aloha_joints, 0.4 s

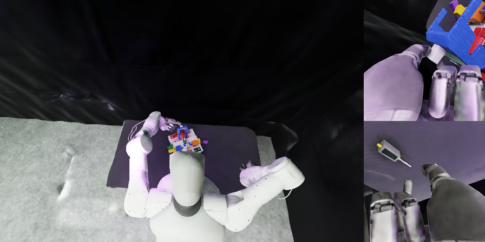R joints 139 -46 -106 119 -28 -55 -21, 336 -433 82, 23 10 -97, -50 87 -3, 30, tips -40 -75 200, -36 -111 197, -18 -75 99, 1 -78 91, 19 -87 80. L joints 101 -15 -56 37 47 36 -31, 596 65 178, -17 -96 -20, 28 15 -95, 17, tips -41 83 195, -40 109 195, -17 75 101, 3 76 93, 21 82 84. Camera -86 36 1324, 53 2 -85, 8 -100 2
[1.760, -0.254, -0.974, 0.651, 0.829, 0.634, -0.547, 0.18, -0.041, 0.083, 0.195, -0.040, 0.109, 0.195, -0.017, 0.075, 0.101, 0.003, 0.076, 0.093, 0.021, 0.082, 0.084, 2.427, -0.804, -1.856, 2.078, -0.492, -0.962, -0.374, 0.32, -0.040, -0.075, 0.200, -0.036, -0.111, 0.197, -0.018, -0.075, 0.099, 0.001, -0.078, 0.091, 0.019, -0.087, 0.080]

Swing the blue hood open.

[1.777, -0.223, -1.082, 0.653, 0.913, 0.660, -0.518, 0.14, -0.041, 0.082, 0.195, -0.040, 0.109, 0.195, -0.017, 0.075, 0.101, 0.003, 0.076, 0.093, 0.021, 0.082, 0.084, 2.411, -0.842, -1.867, 2.058, -0.485, -0.971, -0.367, 0.34, -0.040, -0.075, 0.199, -0.036, -0.111, 0.197, -0.018, -0.075, 0.099, 0.001, -0.078, 0.091, 0.019, -0.087, 0.080]
